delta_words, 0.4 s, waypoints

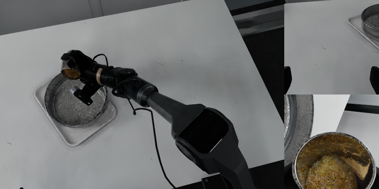R -212 641 359, -80 37 47, -35 -93 14, 74. L -351 636 -23, -26 42 87, 97 8 25, 100. Camera 765, 0 93 38, 100 0 0

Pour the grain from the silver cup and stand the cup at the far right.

R left 5 down 4 near 7 tipaway 14 ccw 8 tipright 7 close 40 L right 0
